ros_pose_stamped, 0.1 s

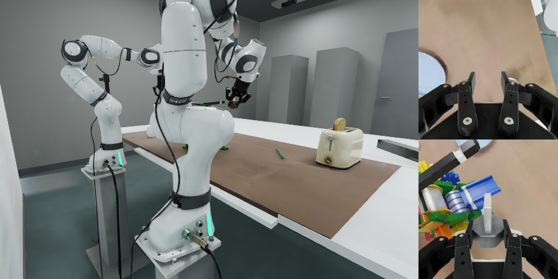R 504 -85 259, 13 57 -81, 85 -48 -21, 43. L 344 403 270, 0 0 -100, -90 43 0, 43. Camera -346 -914 327, 62 75 -22, 77 -64 0
right_pose: {position: {x: 0.5039, y: -0.0847, z: 0.2592}, orientation: {x: -0.837, y: -0.452, z: -0.203, w: 0.233}}
right_gripper: {position: 0.0432}
left_pose: {position: {x: 0.3443, y: 0.4027, z: 0.2702}, orientation: {x: 0.534, y: -0.845, z: 0.000, w: 0.002}}
left_gripper: {position: 0.0429}

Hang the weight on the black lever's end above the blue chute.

right_pose: {position: {x: 0.5496, y: -0.0478, z: 0.2639}, orientation: {x: -0.795, y: -0.472, z: -0.256, w: 0.283}}
right_gripper: {position: 0.0032}
left_pose: {position: {x: 0.3441, y: 0.4028, z: 0.2702}, orientation: {x: 0.534, y: -0.845, z: -0.001, w: 0.002}}
left_gripper: {position: 0.0434}
